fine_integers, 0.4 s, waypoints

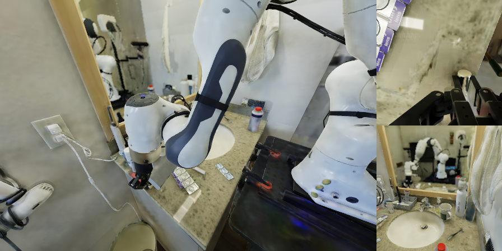R 483 367 16, 17 4 -99, -16 99 1, 16. Camera 181 502 440, 54 -68 -51, -79 -62 0
48306,36735,1566,-2446,29598,344,1645

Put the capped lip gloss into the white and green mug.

42984,34517,10684,-3030,29478,-66,0
